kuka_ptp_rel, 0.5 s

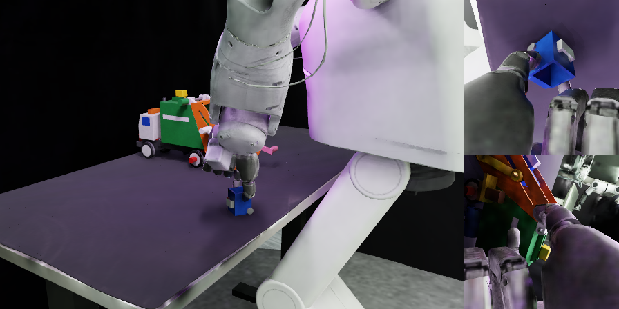R joints 101 -40 -30 70 -40 29 11, 484 -112 183, -49 69 -54, -82 -14 56, 29, tips -40 -76 199, -36 -111 197, -18 -75 99, 1 -78 91, 19 -87 80. L joints 53 -95 -13 128 -148 -11 -8, 211 245 42, 10 -6 -99, 83 -55 11, 35, tips -45 74 198, -44 120 199, -17 75 101, 3 76 93, 21 82 84. Camera -227 922 338, 54 -80 -26, -83 -56 0

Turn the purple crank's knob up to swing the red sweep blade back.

R: GRIP(30.8)
L: PTP_REL {A1 1.28, A2 -3.17, A3 2.16, A4 3.73, A5 1.36, A6 2.11, A7 3.13}
L: GRIP(0.0)
